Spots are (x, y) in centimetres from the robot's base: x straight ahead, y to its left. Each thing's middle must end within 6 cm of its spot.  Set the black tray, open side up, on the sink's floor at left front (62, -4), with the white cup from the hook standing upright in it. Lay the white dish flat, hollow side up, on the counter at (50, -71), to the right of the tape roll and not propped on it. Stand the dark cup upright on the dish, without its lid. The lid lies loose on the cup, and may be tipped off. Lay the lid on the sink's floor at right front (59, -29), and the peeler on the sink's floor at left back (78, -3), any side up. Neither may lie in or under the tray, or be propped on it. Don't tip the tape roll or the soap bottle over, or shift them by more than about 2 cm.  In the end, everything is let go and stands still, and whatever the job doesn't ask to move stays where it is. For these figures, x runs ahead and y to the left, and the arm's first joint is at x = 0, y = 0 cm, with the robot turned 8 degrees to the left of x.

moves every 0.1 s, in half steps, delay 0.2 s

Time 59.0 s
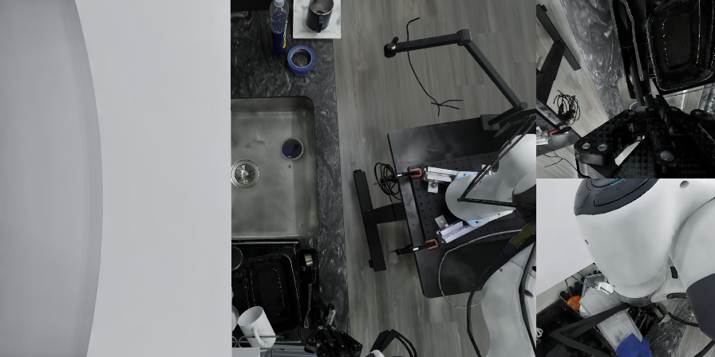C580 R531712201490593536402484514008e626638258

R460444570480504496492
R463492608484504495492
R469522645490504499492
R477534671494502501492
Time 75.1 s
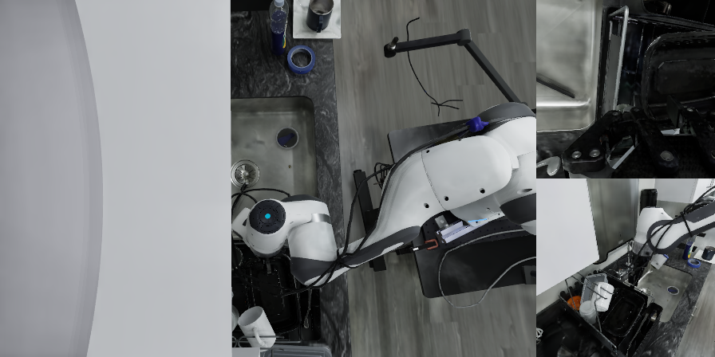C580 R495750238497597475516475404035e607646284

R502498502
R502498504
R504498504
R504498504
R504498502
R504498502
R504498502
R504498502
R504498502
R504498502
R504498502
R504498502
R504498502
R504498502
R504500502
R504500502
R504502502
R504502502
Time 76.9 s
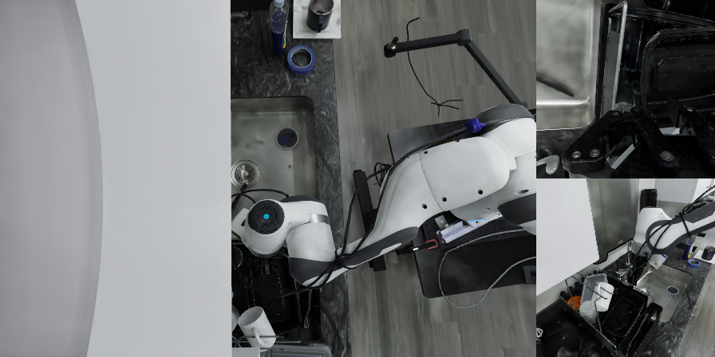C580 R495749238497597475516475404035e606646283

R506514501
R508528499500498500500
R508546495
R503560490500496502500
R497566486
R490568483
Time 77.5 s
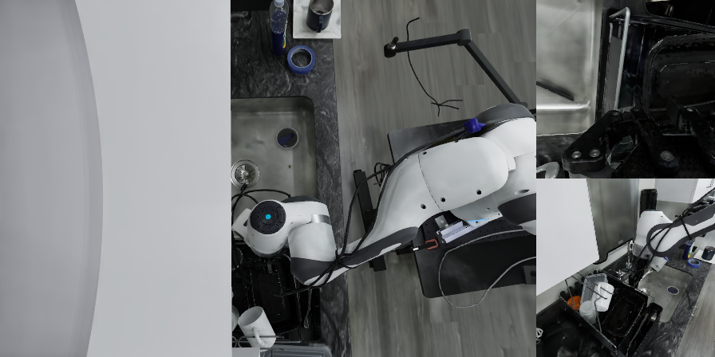C580 R497753238498597475516476404035e606647284

R486558481
R484548481
R484532483
R485522487
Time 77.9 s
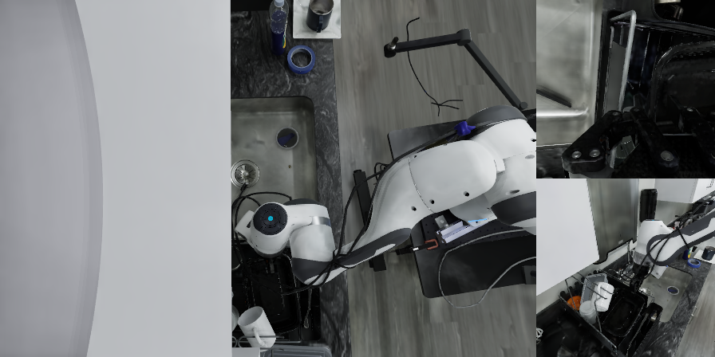C580 R498761237498597474517475405035e604649283

R485514489
R485510491
R485510491
R485510493
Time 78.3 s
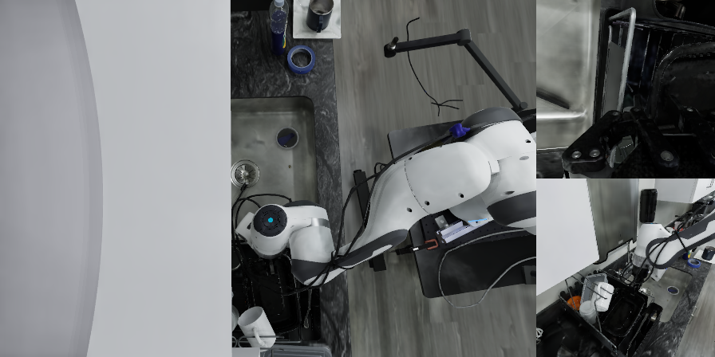C580 R498763237498597474517475405035e603649283

R487510493500498502465
R488510497502498502465
R488506499502498502468
R490502501500500502479
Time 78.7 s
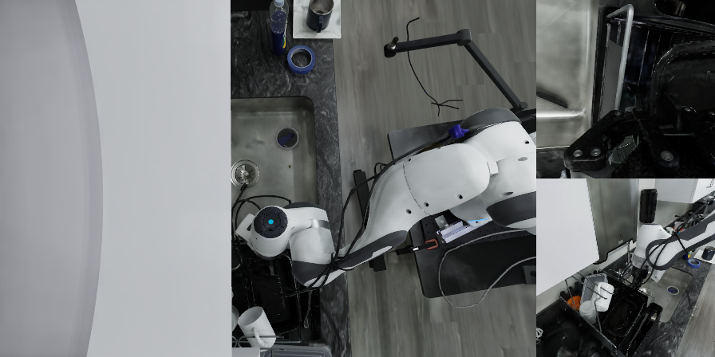C580 R497764236497597474518475405021e603650283

R492500501500500500486
R496502502500500500486
R498502502500500500486
hold
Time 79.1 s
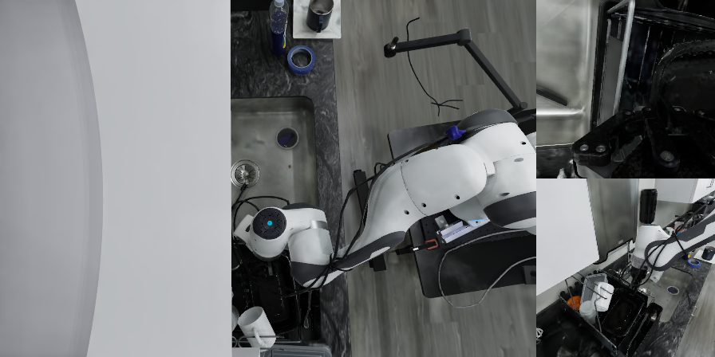C580 R496764235497597474518475405014e602651283

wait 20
R500466504510500501490
R501430508520500502490
R498394522533500505490
R497366528539502505490
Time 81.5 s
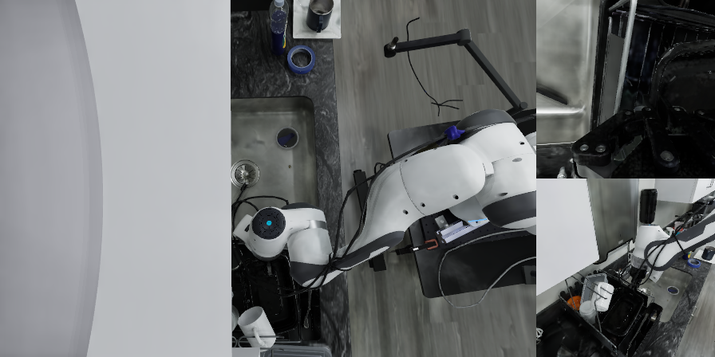C580 R495763236496597476519478404014e603650282

R496360545537504505490
R493366561531506505490
R494392595518506504490
R495414621508504503490
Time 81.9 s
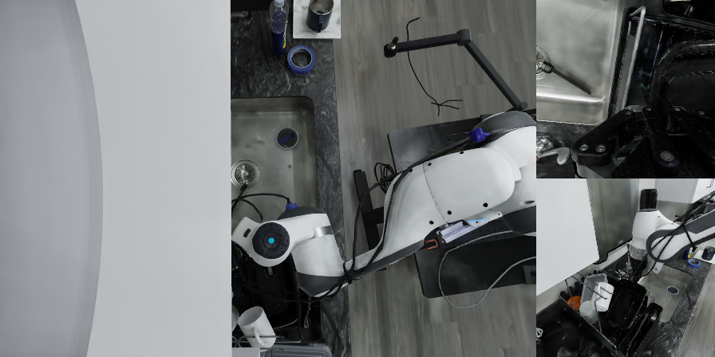C580 R495746243494600494521495402014e609645280

R499438645500504500490
R506452656492502497490
R522470657485504493490
R533482650479504492490
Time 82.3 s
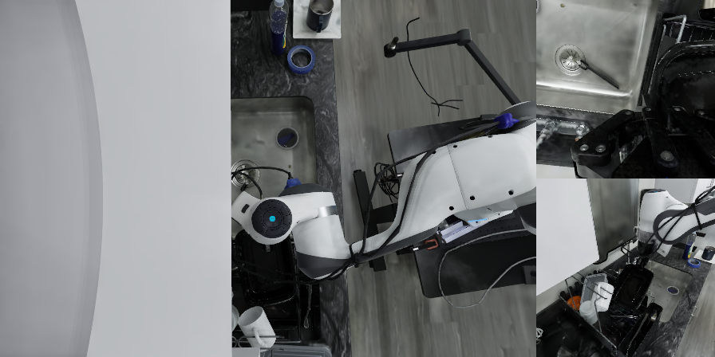C580 R494737265493600499518500402014e613641284

R545494643475508490490
R552500638473510490490
R556510630473510488490
R555518622473510488490
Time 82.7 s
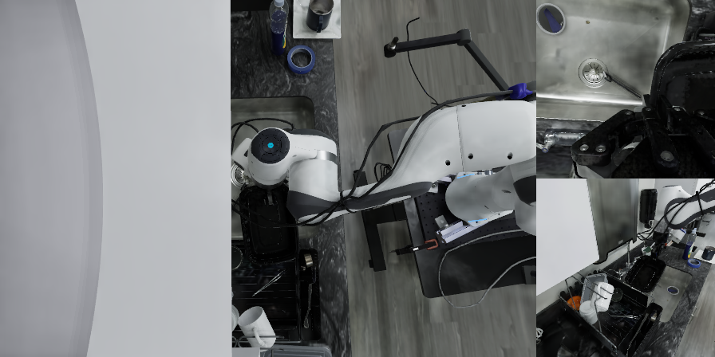C580 R498738292498600490512491401014e615639293

R543544595477510492490
R528568570479508494490
R511610531484506497490
R497640506488502499490
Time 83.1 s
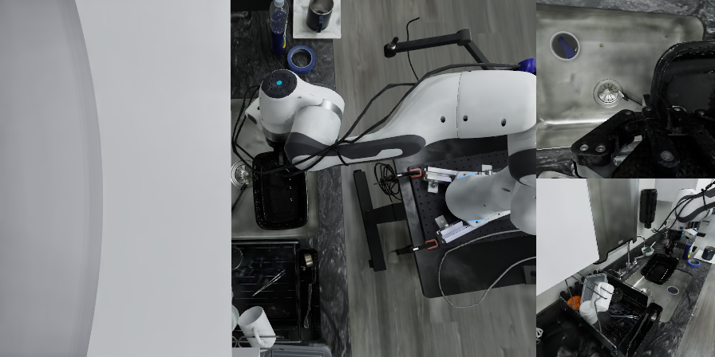C580 R508745313504598481505481402014e615641300

R485662491492502503490
R479670486494502505490
R477672488494502505490
R475670490496502504490
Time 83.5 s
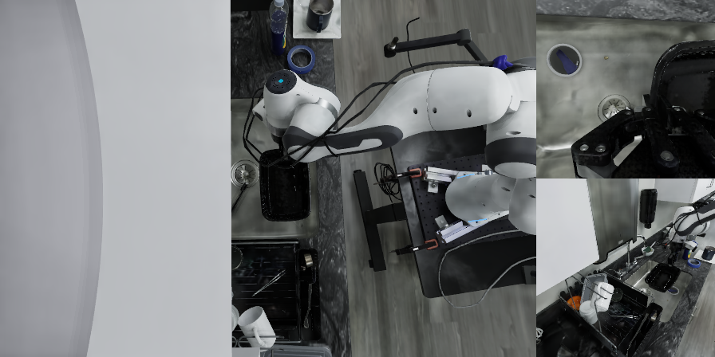C580 R511768316507597478503478402014e609648305

R475668492496502504490
R471668495496502504490
R468670497499502506490
R462672499499502506490
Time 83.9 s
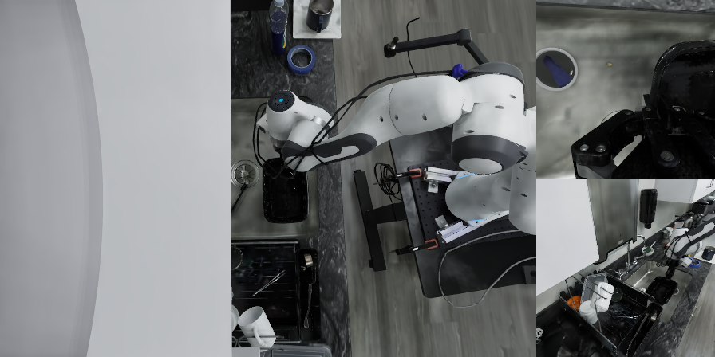C580 R513795316508597477502477403014e600660309

R460656500499502506490
R458638500
R456602500
R454572498
